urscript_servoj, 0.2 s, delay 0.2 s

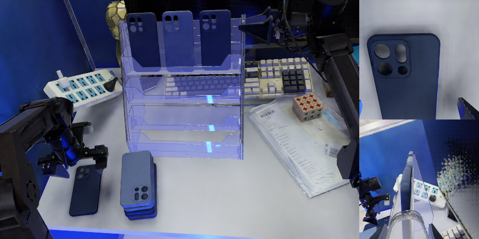R joints 10 167 179 3 -76 31, 579 -31 301, 7 100 5, 95 -5 -30, 41. L joints 14 104 72 -55 1 5, 326 382 51, 5 0 -100, 15 -99 0, 87. Camera -121 2 766, 65 15 -74, 9 -99 -12
servoj([0.1818, 2.9174, 3.1258, 0.0544, -1.3290, 0.5359]) # right
rq_move(136) # right
servoj([0.2410, 1.8157, 1.2604, -0.9567, 0.0163, 0.0959]) # left
rq_move(2) # left

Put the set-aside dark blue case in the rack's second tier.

rq_move(181) # right
servoj([0.2578, 1.8564, 1.2817, -0.9928, 0.0134, 0.1185]) # left
rq_move(0) # left
